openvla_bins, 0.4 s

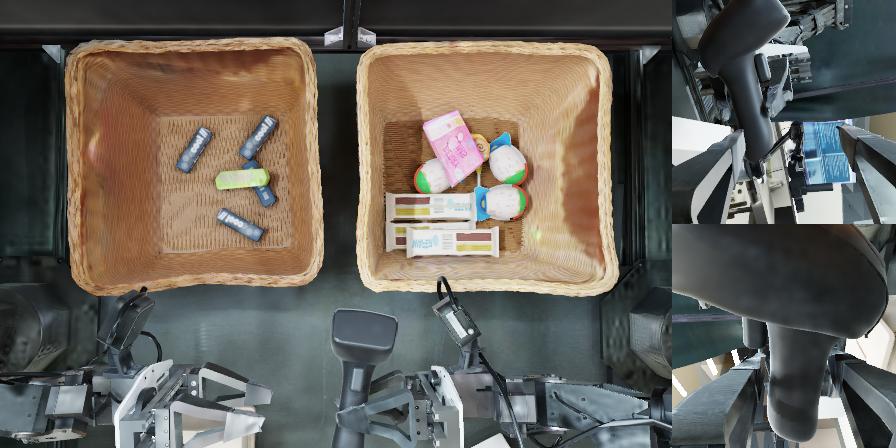R 10 196 552, -100 1 1, 2 5 100, 38. L -76 179 514, 100 -5 -1, -1 5 -100, 60. Camera 801, 0 -5 -100

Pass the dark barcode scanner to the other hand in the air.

128 128 128 128 128 128 0 135 144 139 116 130 132 248
